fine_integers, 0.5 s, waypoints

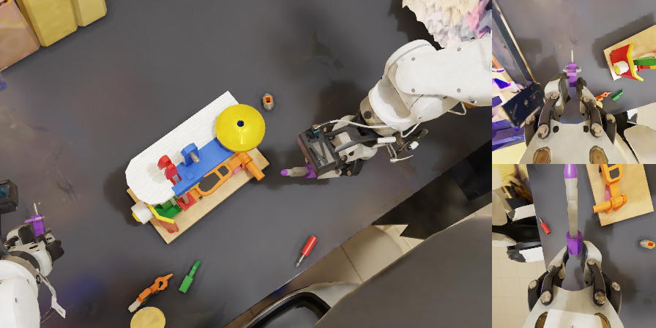R 334 -194 97, 2 64 -77, 98 -17 -11, 22. L 476 247 177, 47 -17 -87, -34 -94 0, 12. Camera 208 46 1001, 22 -15 -96, -56 -83 0
33398,-19409,9658,-19853,-16074,-5965,2216,47554,24677,17739,29060,-5144,7730,1162

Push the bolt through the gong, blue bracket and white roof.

40522,-12666,8336,-14251,-13985,-9995,0,47544,24680,17723,29061,-5142,7730,0
